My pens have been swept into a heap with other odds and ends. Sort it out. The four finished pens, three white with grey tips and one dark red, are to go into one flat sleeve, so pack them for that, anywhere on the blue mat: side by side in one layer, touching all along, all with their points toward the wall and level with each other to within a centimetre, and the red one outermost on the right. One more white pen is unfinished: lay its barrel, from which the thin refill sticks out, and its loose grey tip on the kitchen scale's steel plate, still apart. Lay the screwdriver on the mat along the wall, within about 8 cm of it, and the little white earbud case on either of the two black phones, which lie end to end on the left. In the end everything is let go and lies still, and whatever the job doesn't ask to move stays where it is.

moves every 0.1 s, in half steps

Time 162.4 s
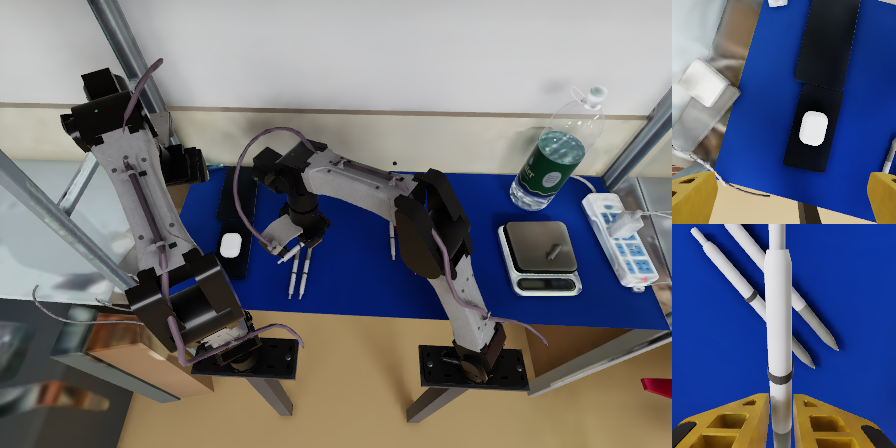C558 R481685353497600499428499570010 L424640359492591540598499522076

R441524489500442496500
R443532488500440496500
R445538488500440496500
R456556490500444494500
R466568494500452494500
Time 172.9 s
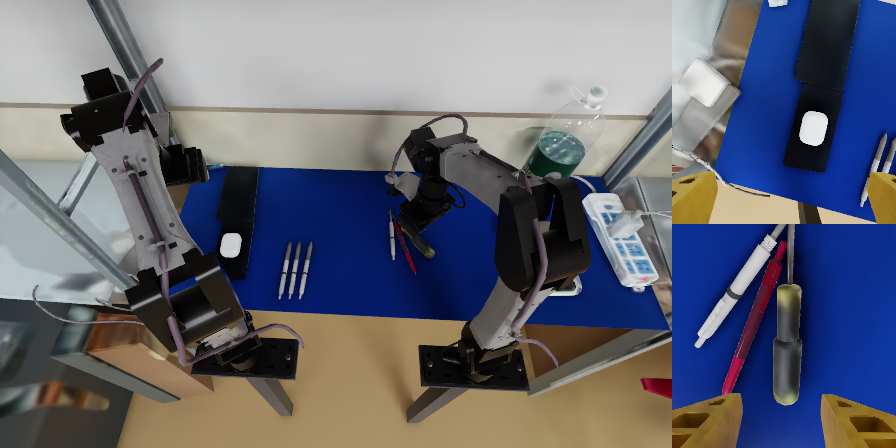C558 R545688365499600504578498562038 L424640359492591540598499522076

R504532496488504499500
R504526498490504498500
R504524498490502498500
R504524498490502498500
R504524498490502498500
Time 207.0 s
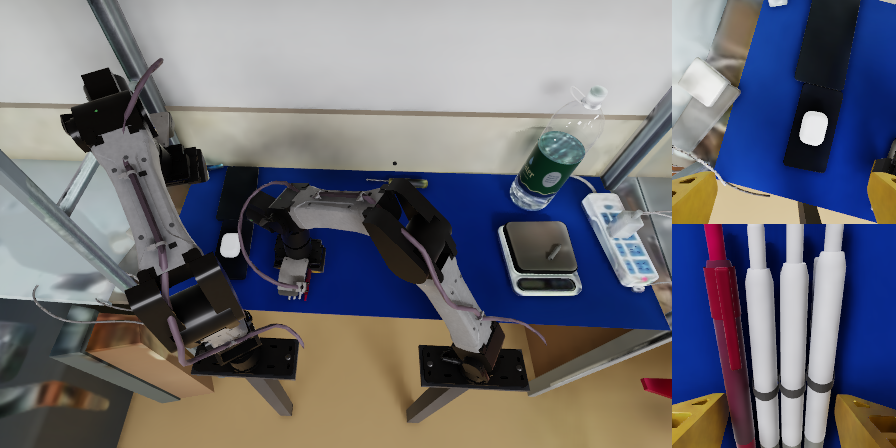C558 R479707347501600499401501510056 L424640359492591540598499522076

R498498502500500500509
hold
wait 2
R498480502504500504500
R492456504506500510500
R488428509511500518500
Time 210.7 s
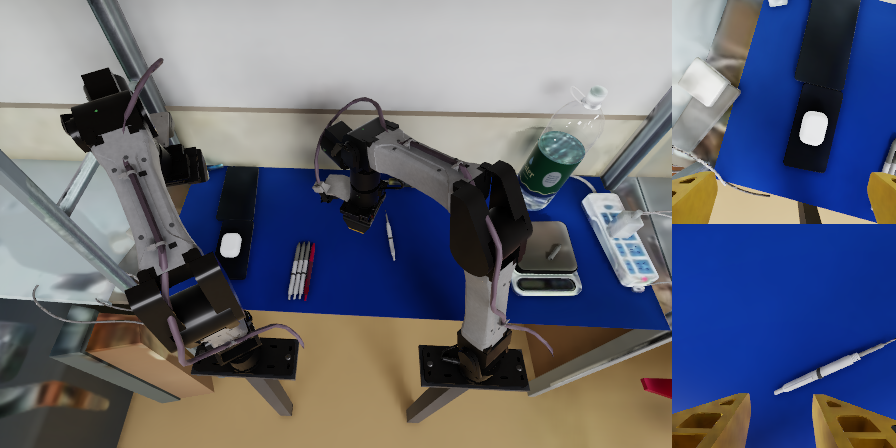C558 R514681364502600503545496589029 L424640359492591540598499522076

R544502500496558500500
R542502500498558500500
R544502500496558500500
R544502498496560500500
R542504500498560500500
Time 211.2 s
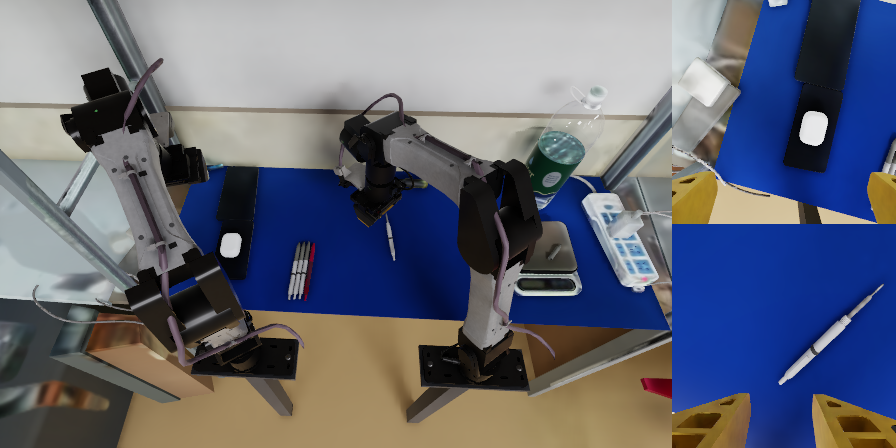C558 R521681367501600502574498568029 L424640359492591540598499522076

R542506498498558500500
R540506498496558500500
R540508498496558500500
R540510498498558502500
R536526496498558500500
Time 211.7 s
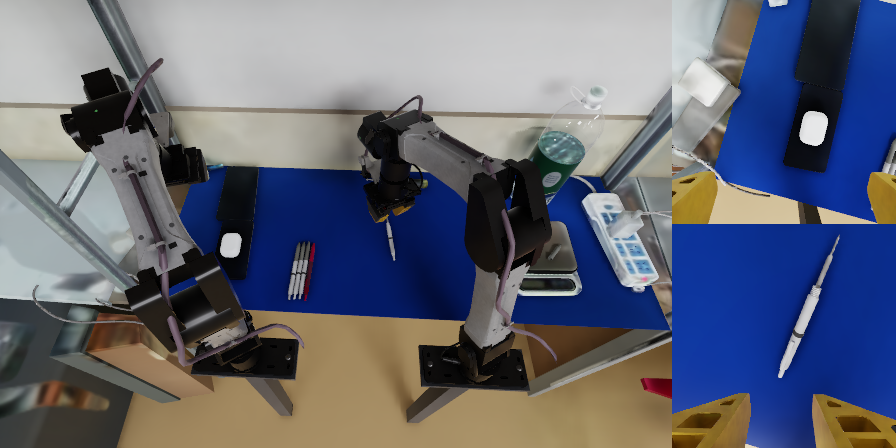C558 R528682368501600500593499537029 L424640359492591540598499522076

R532538499500560500500
R520548499498552500500
R514548495496544498500
R510544496496534498500
R510544494496528496500
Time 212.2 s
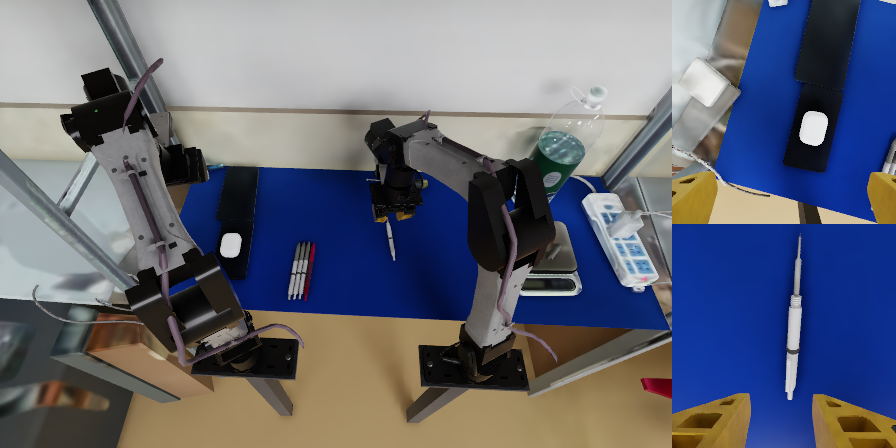C558 R529687370499600502599501511029 L424640359492591540598499522076

R512540491494520496500
R512540491492514496500
R512542491492512494500
R512546491492512494500
R512548489492510494500
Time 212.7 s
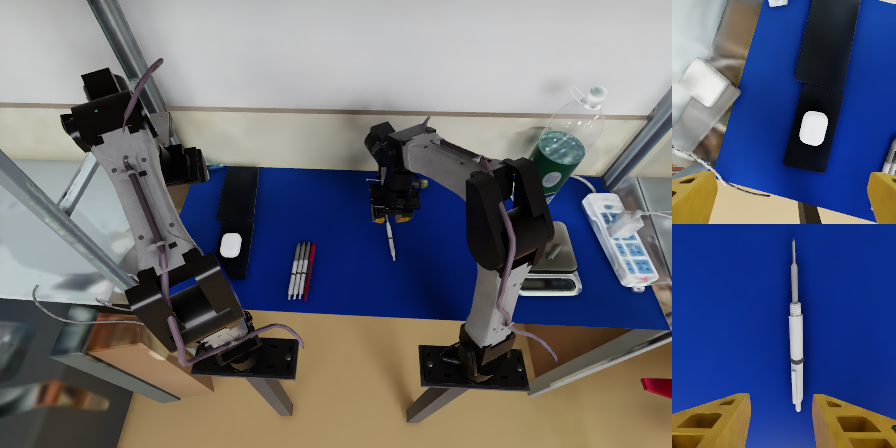C558 R529690371498600503600502503029 L424640359492591540598499522076

R512548489492510494500
R512544489492508494500
R513538487490506494500
R513532487492504494500
R513530487492504494500
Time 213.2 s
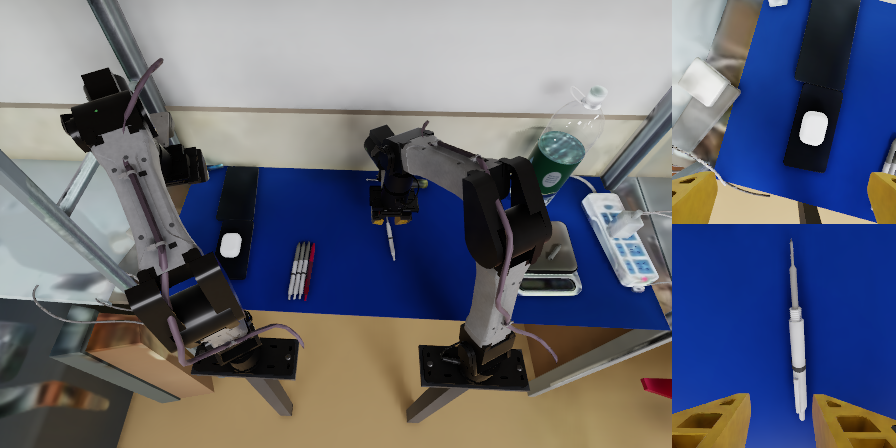C558 R529692371498600503600502500029 L424640359492591540598499522076

R513530487492504494500
R513530487492504494500
R512524491494502494500
R508514496
R504506500
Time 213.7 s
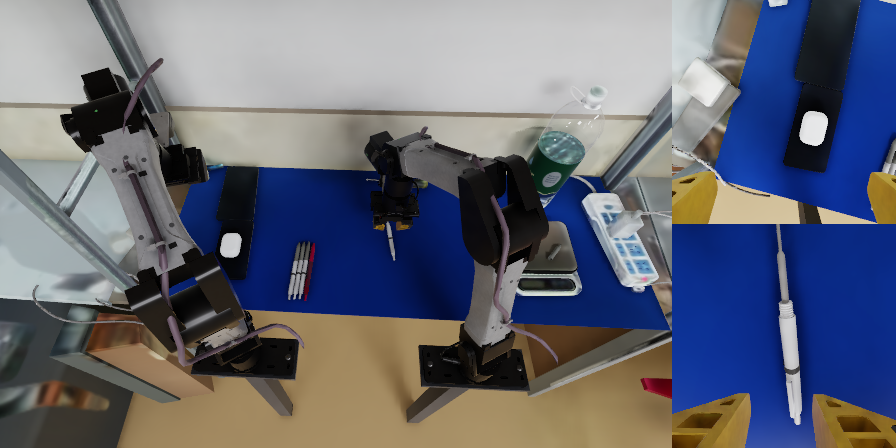C558 R530696369500600499600500499029 L424640359492591540598499522076

hold
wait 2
R506516500500494498500
R510530498500486498500
R512540495498484498500
R510542496498482498500
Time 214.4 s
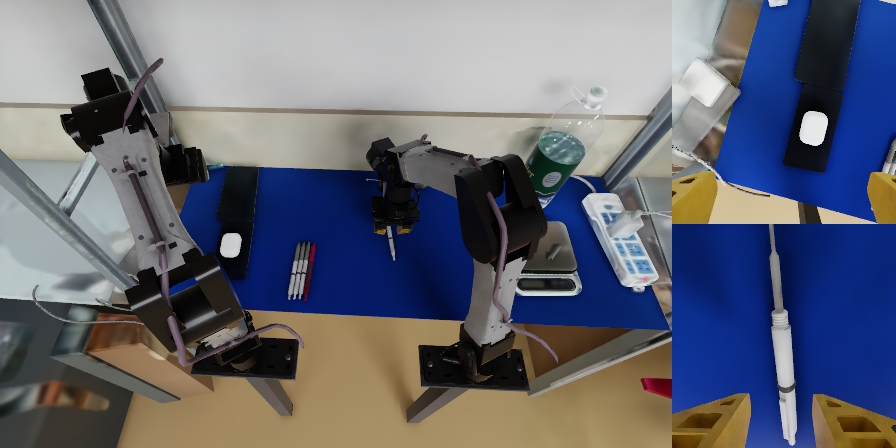C558 R531701369499600500600501502029 L424640359492591540598499522076

R506534498500486498500
R504526498500490498500
R502520498500492498500
R502518500500494498500
R502512498
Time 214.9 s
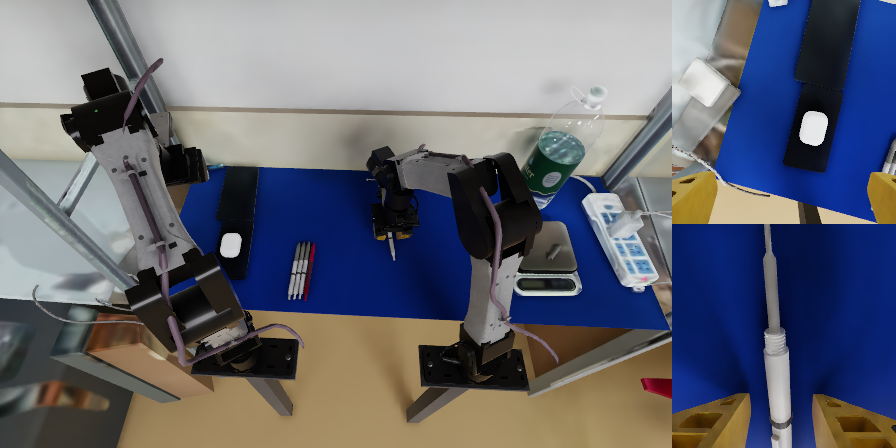C558 R531706369500600499600500505029 L424640359492591540598499522076

R502506498
hold
hold
R500500500500494500495
R500500500500496500495
R500500500500496500492
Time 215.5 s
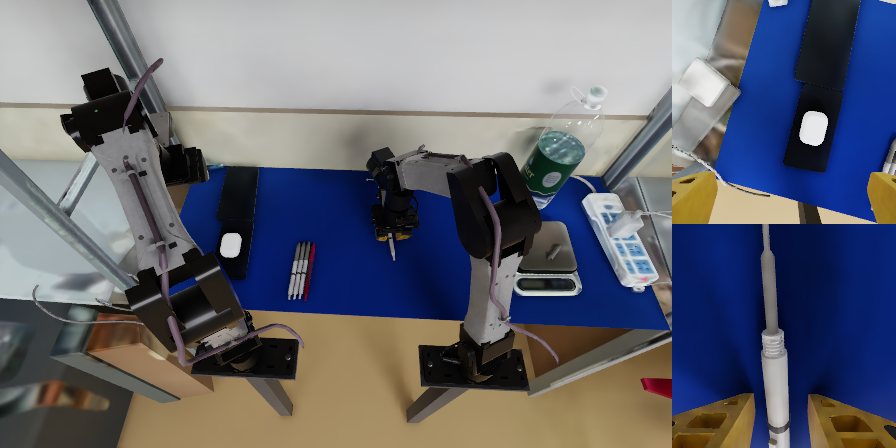C558 R532707369500600499600500506023 L424640359492591540598499522076

R500500500500498500492
R500500500500498500492
R500500500500498500492
R500500500500500500493
R500500500500500500495
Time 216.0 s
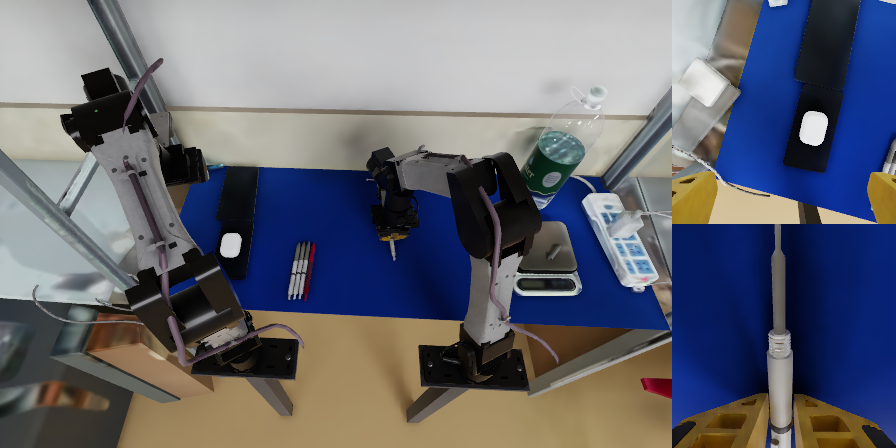C558 R532707369500600499600500507011 L424640359492591540598499522076

R500500500500500500495
R500500500500500500495
R500500500500500500495
R498482506506500502506
R495462512512500505500
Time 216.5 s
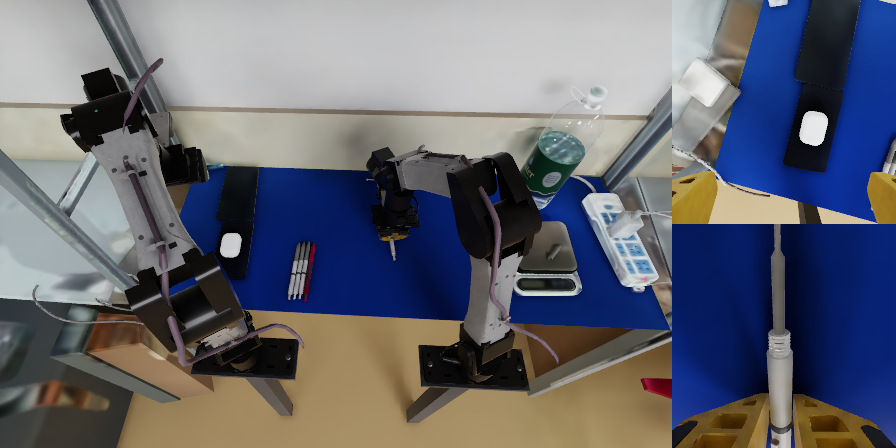C558 R532707369500600499600500507010 L424640359492591540598499522076

R493440516518500509500
R491418522527500511500
R491426520523500511500
R493448514516500507500
R496472508508500504500
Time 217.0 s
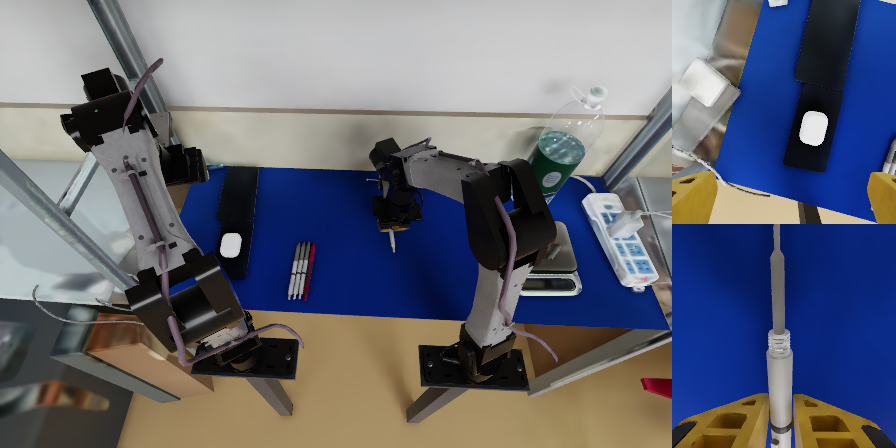C558 R531699371496600508600503507011 L424640359492591540598499522076

R496476506508500504500
R496476506508500504500
R496476506506500504500
R496478506506500504500
R498484506
R498490504
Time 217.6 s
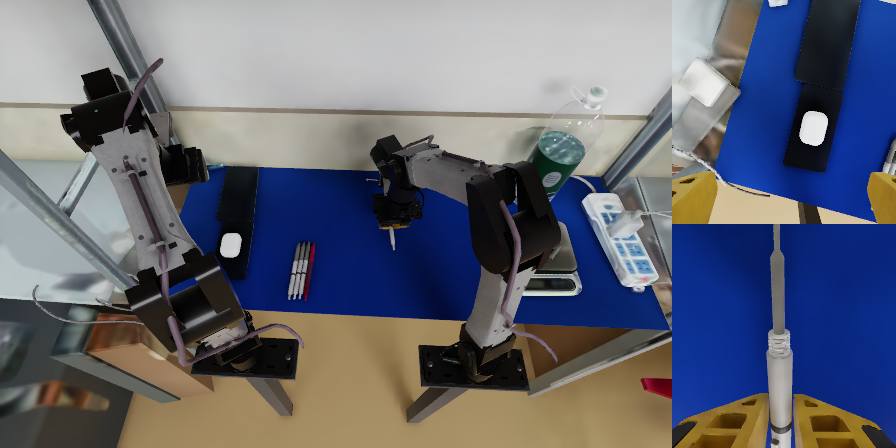C558 R531697371495599510600504507011 L424640359492591540598499522076

R498494502
R498496502
hold
hold
hold
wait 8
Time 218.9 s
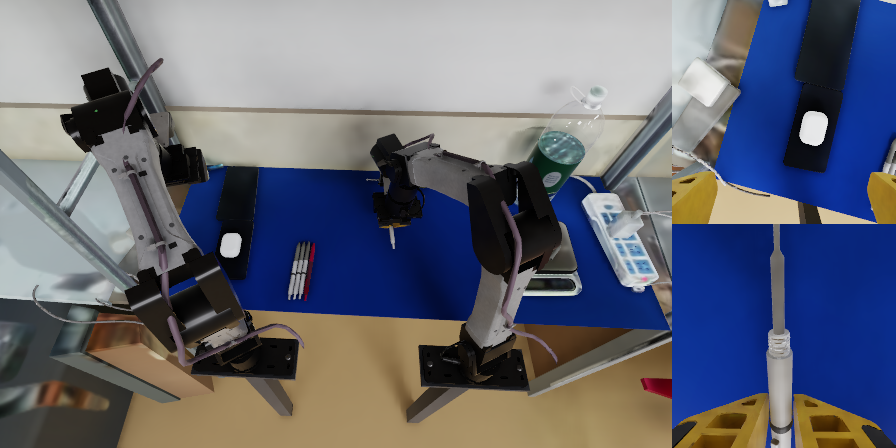C558 R530696372495599511600504507011 L424640359492591540598499522076

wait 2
R512482497500504500500
R524462495498508500500
R552440492500518502500
R574432489500526506500
R583452482500528506500
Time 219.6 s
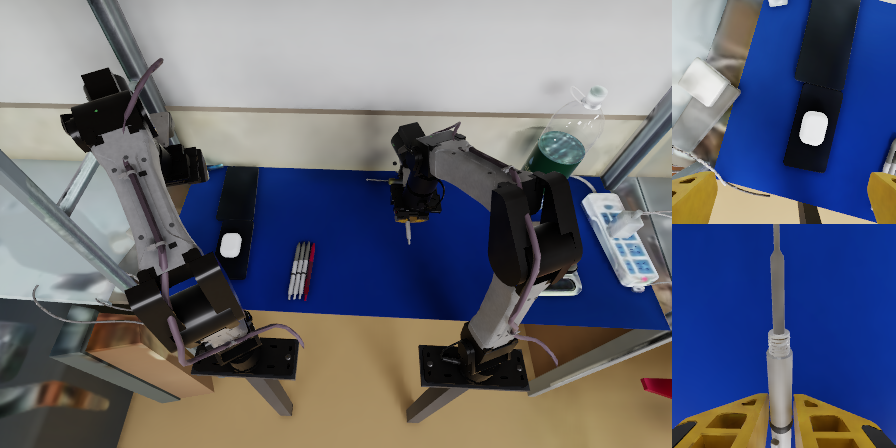C558 R541686369496599510600505496011 L424640359492591540598499522076

R579478478498526506500
R575502469494522506500
R548520464488512505500
R548524462488510505500
R556522461490512504500
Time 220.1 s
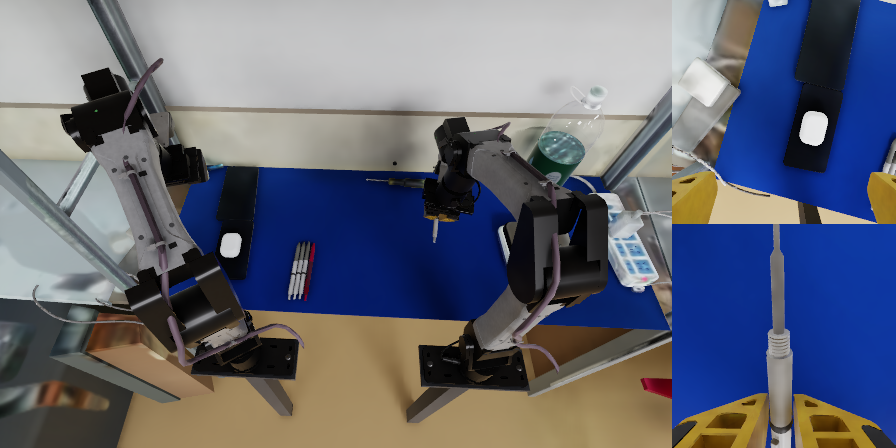C558 R556682367494599512598508481011 L424640359492591540598499522076

R574522457490516504500
R551520466490510504500
R549522466490508504500
R555524466490510506500
R572522461488516507500
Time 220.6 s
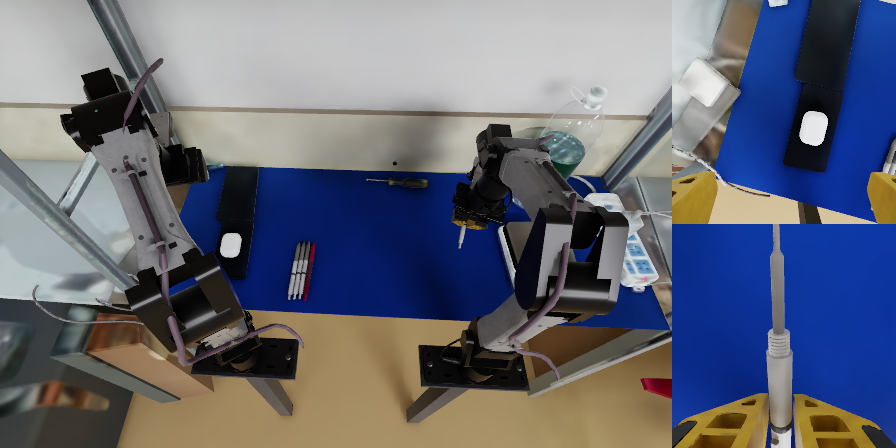C558 R571682363494599512594510468011 L424640359492591540598499522076

R547520468490508506500
R545520472490506506500
R553522472492508508500
R569522469492512508500
R545522476492506508500
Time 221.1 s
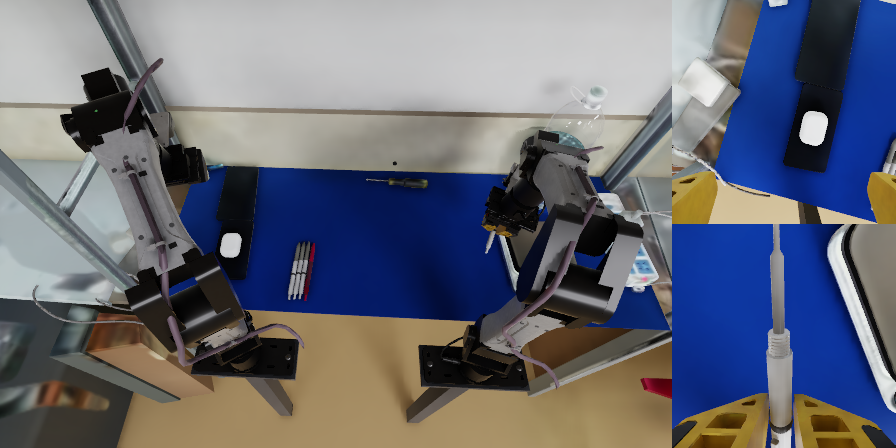C558 R586682359494599512590511457011 L424640359492591540598499522076

R543522480490504510500
R551522486490506510500
R572522491492510510500
R548520498494506508500
R548520498494504510500
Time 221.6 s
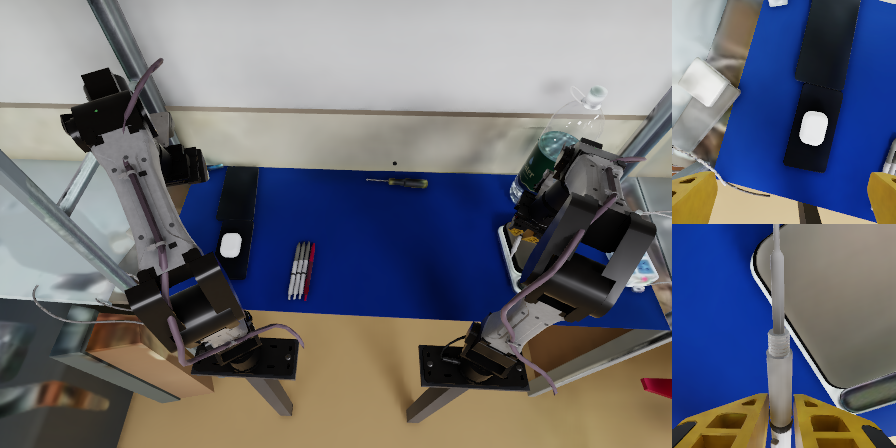C558 R599683356492599511585512449011 L424640359492591540598499522076

R556520500495506512500
R574522499495510512500
R550522500494504510500
R540536506496506510500
R535548512496508510500
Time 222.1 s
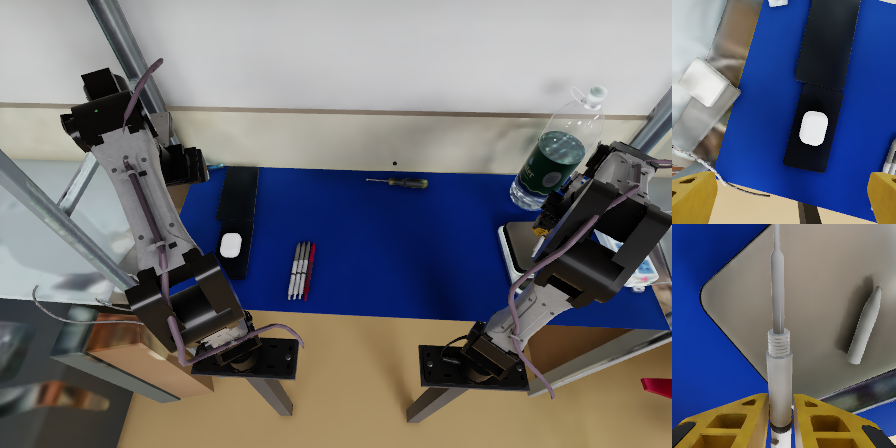C558 R612684356490599511581514443011 L424640359492591540598499522076

R537556512495512512500
R533552513496510510500
R517548511496512508500
R502546510498512508500
R492548508496514508500
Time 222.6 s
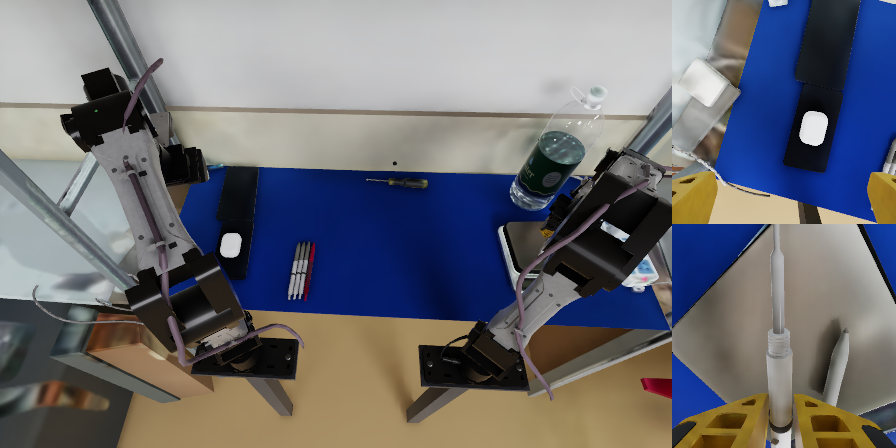C558 R618689358491599513577515438011 L424640359492591540598499522076

R486550501494514510500
R480552493491512512500
R476554491491510514500
R478554493491508512500
R478556493491508512500
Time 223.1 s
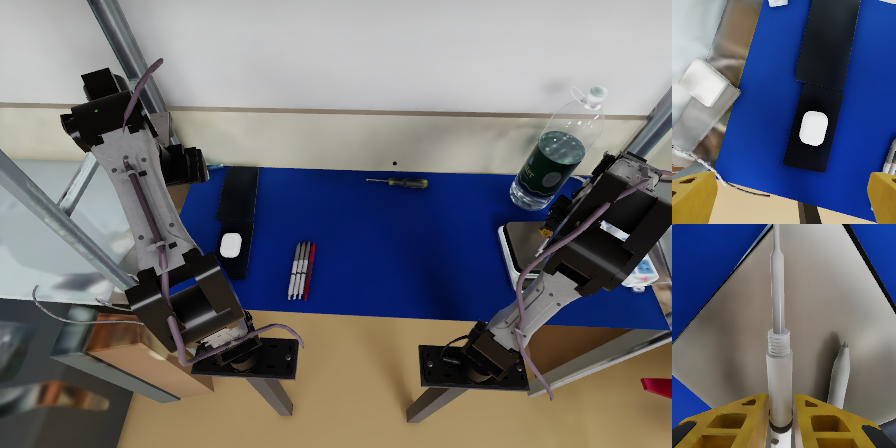C558 R619691359492599514573516434011 L424640359492591540598499522076

R476558493491508512500
R478552491491506512500
R477546489491504512500
R478542491491504512500
R478540491491502512500
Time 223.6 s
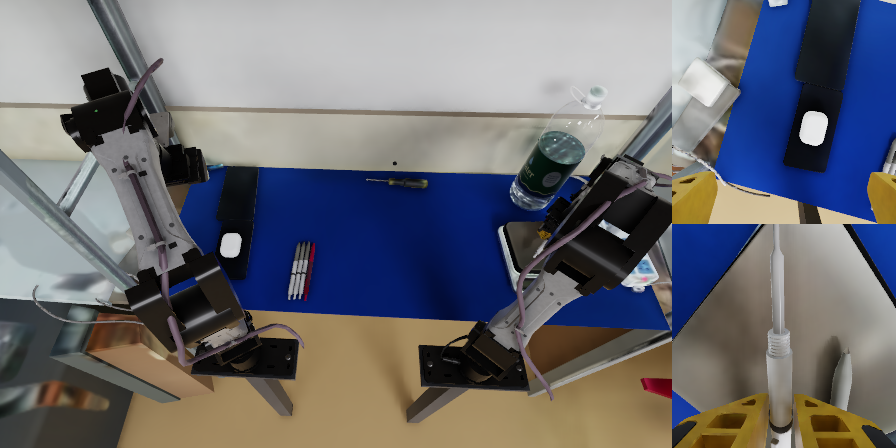C558 R619693359492599514572516432011 L424640359492591540598499522076

R480540491491502512500
R480540491493502512500
R482534493492502510500
R488518497496502504500
R494506500
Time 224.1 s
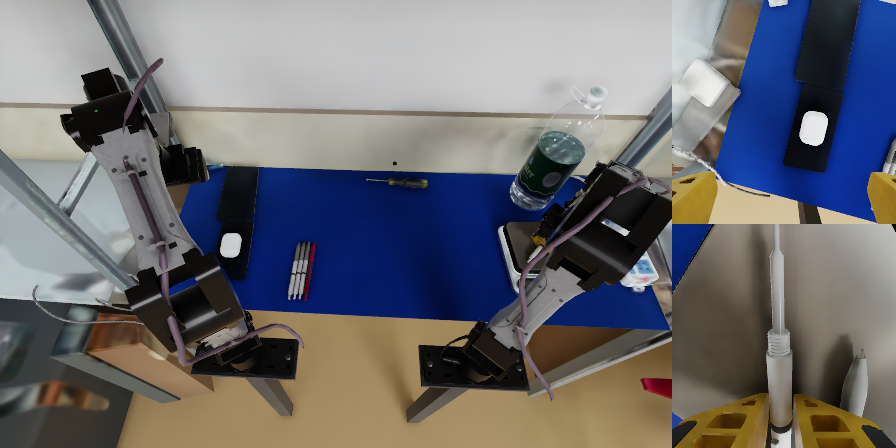C558 R617697358487599511570517430011 L424640359492591540598499522076

R494504500
R494504500
R494504500
R494504500
R494504500
R494504500
R494504500
R494504500
R494504500
R494504500
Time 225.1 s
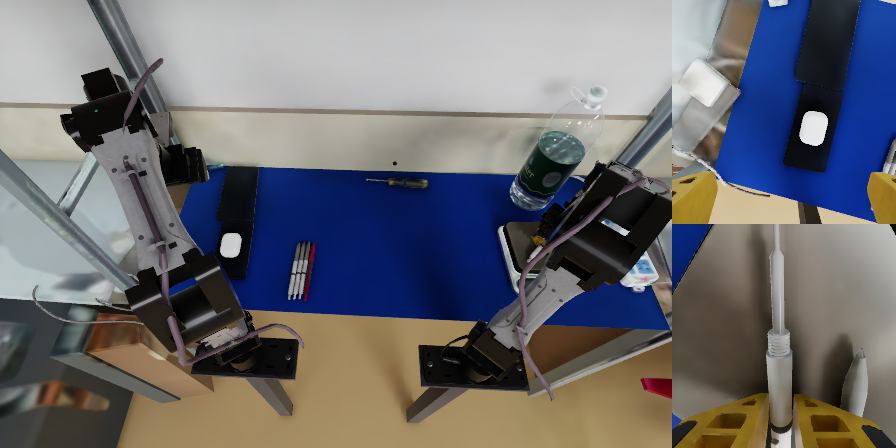C558 R617697358487599511569516430011 L424640359492591540598499522076

R494504500500496502514
R494504500500496502510
R496504498
R502506494
R502506494
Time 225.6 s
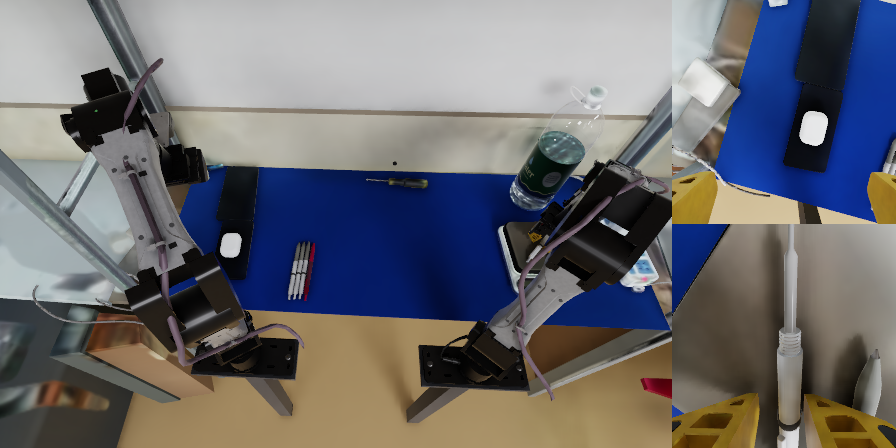C558 R616697359486598512570518431021 L424640359492591540598499522076

R502506494
R502506494
R504488498502498494500
R506468502508500490500
R510448504513500485500
R512426507519500481500
R506398508517496481500
R498380504513492481500
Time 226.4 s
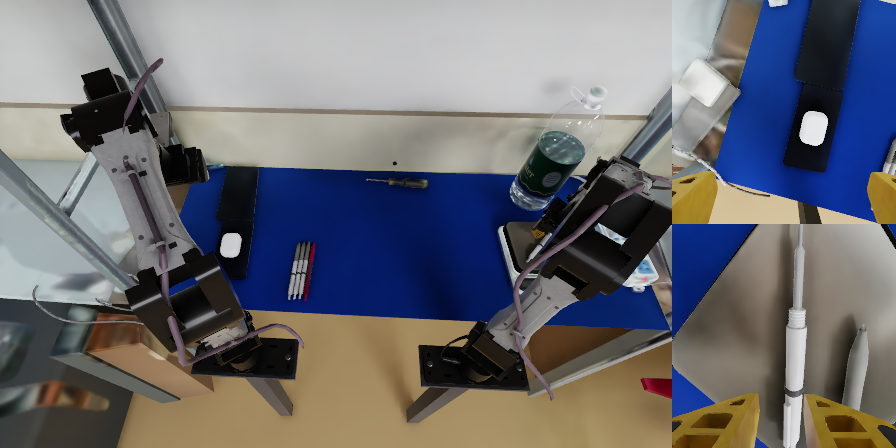C558 R615690358490598515571518432021 L424640359492591540598499522076

R486368501509484482540
R484358505513476475540
R474358499515470471518
R466364494515466471500
R457370488513462471500
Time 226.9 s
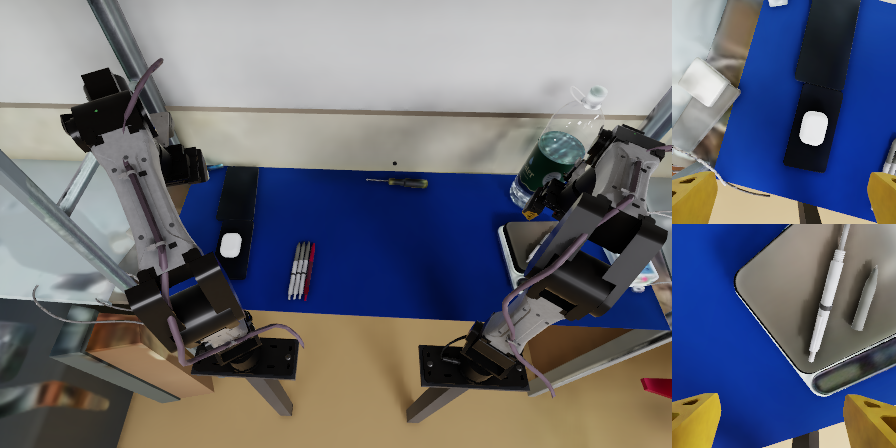C558 R606670355495599513583512446060 L424640359492591540598499522076

R455374486513462469500
R453376482515460469500
R453378480517462469500
R473406487515474475500
R494436496515486483500
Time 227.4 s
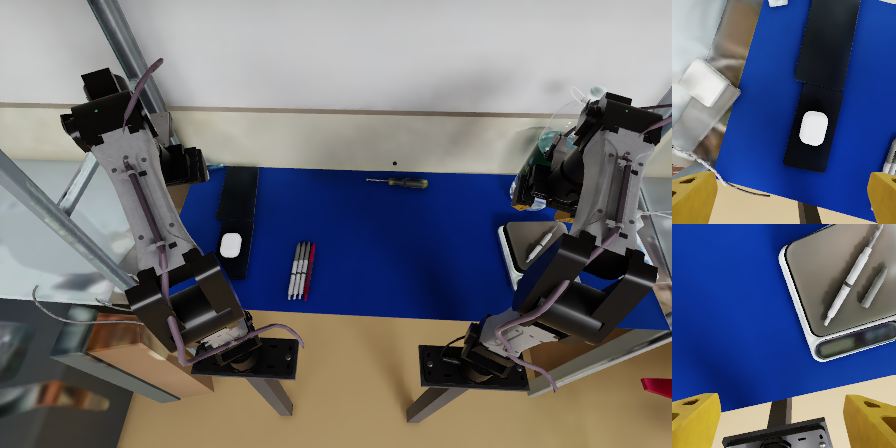C558 R595653351502599516595503468060 L424640359492591540598499522076

R506462498509496488500
R506468498508498492500
R506468498510500492500
R504468498510500494500
R504472498508500494500
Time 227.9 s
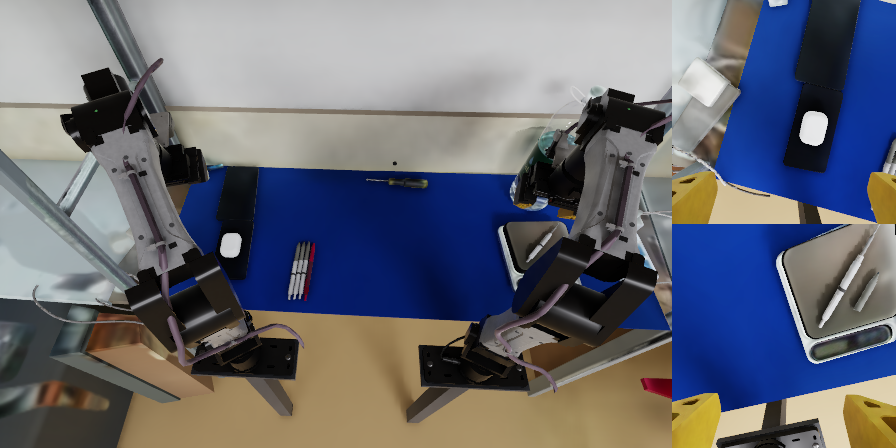C558 R595651351504598518595501469060 L424640359492591540598499522076

R502478498506500496500
R502488498
R502496498
hold
hold
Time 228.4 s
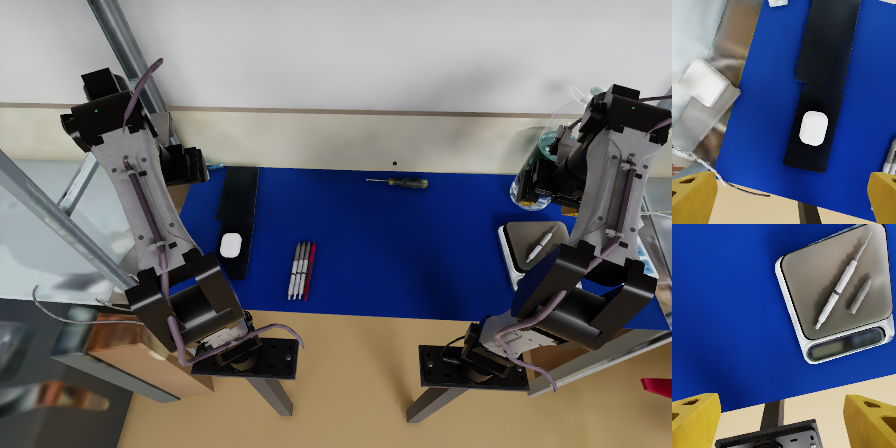C558 R595649351506598520595500470060 L424640359492591540598499522076

hold
hold
hold
hold
hold
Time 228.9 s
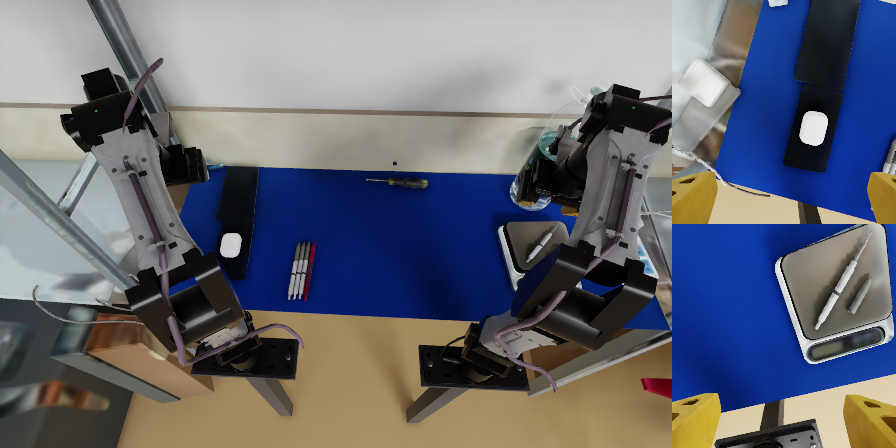C558 R595649351506598520595500470060 L424640359492591540598499522076

hold
hold
hold
hold
hold
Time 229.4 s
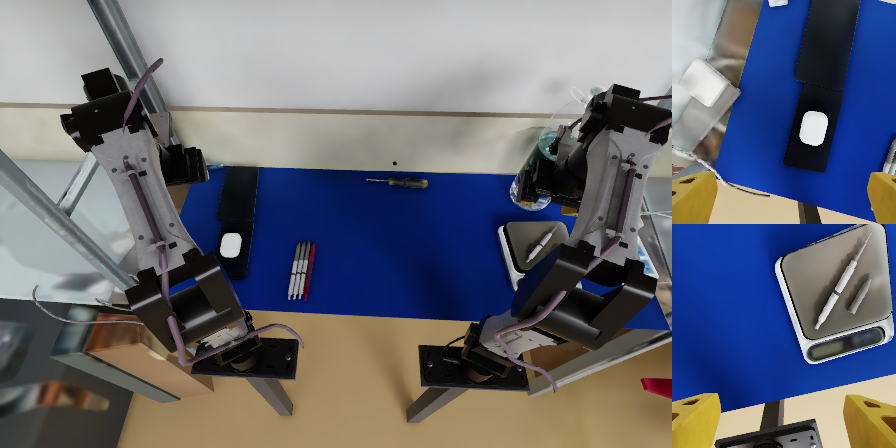C558 R595649351506598520595500470060 L424640359492591540598499522076

done
